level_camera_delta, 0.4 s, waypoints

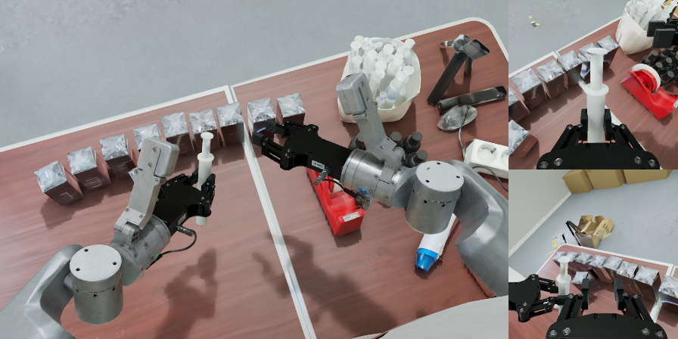R 22 735 312, -83 28 48, 56 42 71, 31. L -82 791 257, 42 56 71, 90 -16 -40, 18. Camera 1012, 0 94 33, 100 0 0

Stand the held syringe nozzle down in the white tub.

R486489491499495505501 L510494515513507506486
